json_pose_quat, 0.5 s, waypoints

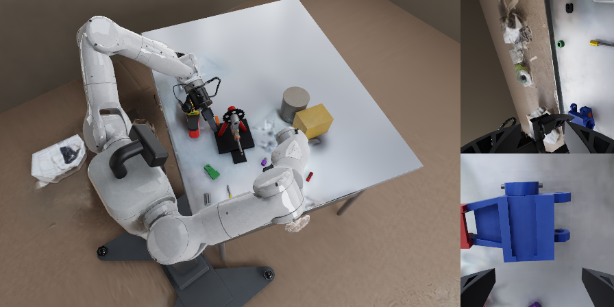R 472 -114 102, -1 7 -100, -98 22 3, 68. L 333 114 266, -10 -86 -50, 29 45 -84, 42. Camera -6 -449 1199, 30 41 -86, 81 -59 0
{"right": {"position": [0.472, -0.114, 0.102], "rotation": [0.017, -0.624, 0.781, 0.031], "gripper": 0.068}, "left": {"position": [0.333, 0.114, 0.266], "rotation": [0.031, 0.151, 0.851, -0.502], "gripper": 0.042}}

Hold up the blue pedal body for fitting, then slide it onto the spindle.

{"right": {"position": [0.477, -0.122, 0.101], "rotation": [0.004, -0.633, 0.774, 0.005]}, "left": {"gripper": 0.043}}
